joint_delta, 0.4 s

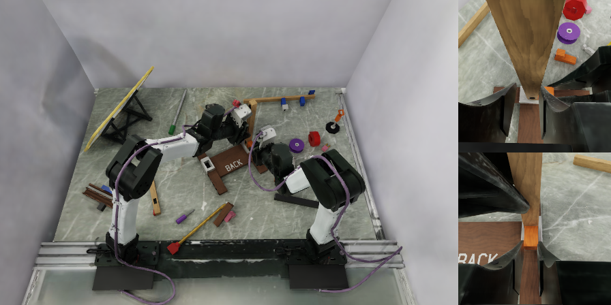R joints 25 103 28 60 -4 -1, 382 -120 62, 85 46 -26, 48 -88 0, 18. L joints -39 118 76 19 21 8, 415 -90 122, 47 -81 -35, -87 -50 1, 32. Camera -180 -11 963, 51 -2 -86, -1 -100 1

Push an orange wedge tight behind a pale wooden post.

R501504497500501497511 L501499500502509501499
